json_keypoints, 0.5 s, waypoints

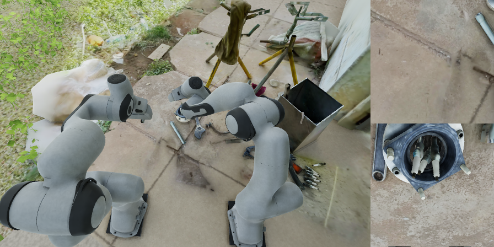R 628 84 197, 44 28 -85, -53 85 0, 25. L 333 299 324, 1 -1 -100, 2 -100 1, 78. Camera -196 8 1134, 55 3 -83, 8 -100 1
{"right": {"points": [575.1, 50.3, 299.4, 640.0, 64.3, 196.9, 616.0, 102.8, 197.0]}, "left": {"points": [332.3, 300.3, 443.6, 334.1, 250.0, 324.1, 332.6, 348.0, 323.0]}}

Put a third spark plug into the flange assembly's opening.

{"done": true}
